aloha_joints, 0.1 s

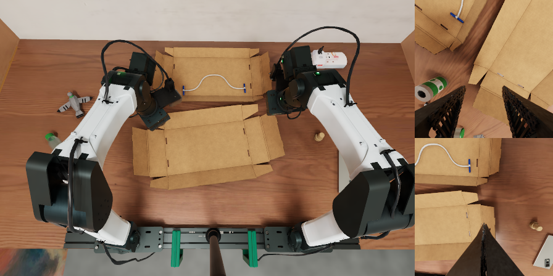R joints 9 102 82 -55 -1 3, 389 -188 149, 28 5 -96, 12 -99 -2, 0. L joints -10 103 80 -57 4 45, 368 183 121, 16 -7 -98, -80 -59 -9, 65. Camera 65 30 790, 32 -1 -95, 0 -100 1
[-0.176, 1.801, 1.401, -0.994, 0.067, 0.782, 0.68, 0.164, 1.775, 1.440, -0.954, -0.016, 0.044, 0.00]

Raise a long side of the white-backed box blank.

[-0.244, 1.929, 1.483, -0.982, 0.046, 0.935, 0.72, 0.208, 1.881, 1.496, -0.939, 0.015, 0.083, 0.00]
